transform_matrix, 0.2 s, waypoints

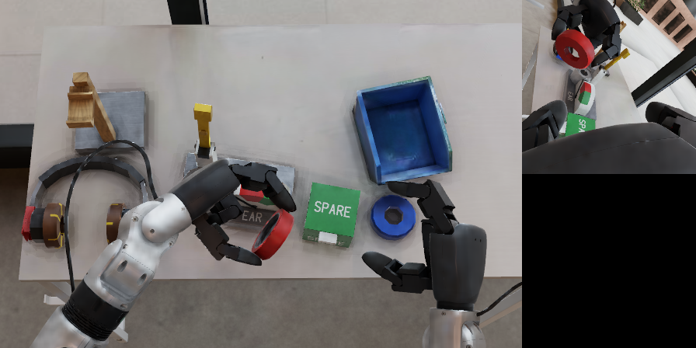R 276 -143 205, 51 82 -28, 75 -26 61, 76, tips -30 41 129, -32 129 127, -56 47 56. L 274 -17 180, -49 -79 -36, 85 -53 2, 61, tips 14 42 127, 14 113 132, 44 34 51. Camera 39 1 1029, 34 -1 -94, -3 -100 0
right matrix: -0.424 0.751 0.506 0.276 0.519 -0.257 0.815 -0.143 0.743 0.608 -0.281 0.205; gripper: 0.076; thumb: -0.030 0.041 0.129; index: -0.032 0.129 0.127; middle: -0.056 0.047 0.056
left matrix: 0.212 0.845 -0.491 0.274 0.297 -0.534 -0.792 -0.017 -0.931 0.022 -0.364 0.180; gripper: 0.061; thumb: 0.014 0.042 0.127; index: 0.014 0.113 0.132; middle: 0.044 0.034 0.051

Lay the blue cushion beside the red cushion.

right matrix: -0.241 0.786 0.569 0.284 0.584 -0.351 0.732 -0.161 0.775 0.509 -0.375 0.183; gripper: 0.082; index: -0.032 0.128 0.127
left matrix: 0.339 0.830 -0.443 0.280 0.438 -0.556 -0.706 0.002 -0.832 0.046 -0.552 0.158; gripper: 0.048
